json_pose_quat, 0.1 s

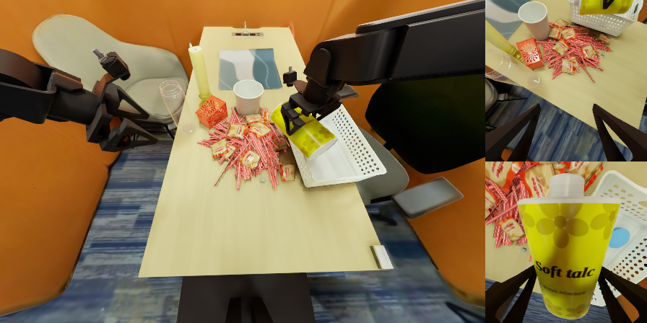R 519 -152 131, -2 -1 -100, 49 -87 0, 89. L 464 226 187, 29 -55 -79, -88 -47 1, 81. Base. Camera 221 24 443, 51 -2 -86, -2 -100 1
{"right": {"position": [0.519, -0.152, 0.131], "rotation": [0.002, 0.968, 0.252, -0.013], "gripper": 0.089}, "left": {"position": [0.464, 0.226, 0.187], "rotation": [0.170, 0.811, -0.485, 0.279], "gripper": 0.081}, "base": [0.000, 0.000, 0.000]}

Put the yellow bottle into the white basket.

{"right": {"position": [0.511, -0.173, 0.131], "rotation": [0.002, 0.978, 0.207, -0.011], "gripper": 0.078}, "left": {"rotation": [0.171, 0.811, -0.485, 0.279], "gripper": 0.082}, "base": [0.000, 0.000, 0.001]}
